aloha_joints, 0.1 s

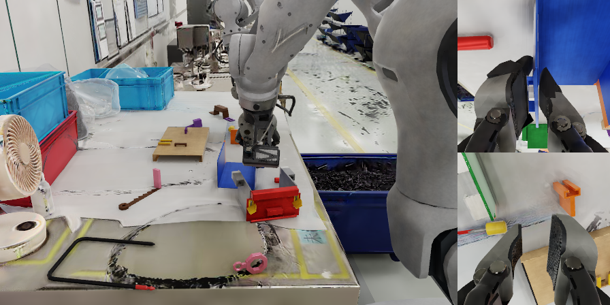R joints 65 -49 -78 -93 -111 -20 -67, 380 -312 119, -16 29 -94, 29 93 23, 21. L joints -50 -89 56 -98 165 30 16, 372 -10 55, -4 -28 -96, 99 -14 0, 3. Camera 447 791 400, -2 -93 -38, -100 2 0
[-0.866, -1.557, 0.969, -1.702, 2.885, 0.525, 0.280, 0.03, 1.141, -0.863, -1.368, -1.619, -1.939, -0.349, -1.176, 0.17]

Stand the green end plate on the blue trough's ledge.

[-0.866, -1.557, 0.969, -1.702, 2.885, 0.525, 0.280, 0.00, 1.265, -0.689, -1.492, -1.628, -1.944, -0.292, -1.232, 0.29]
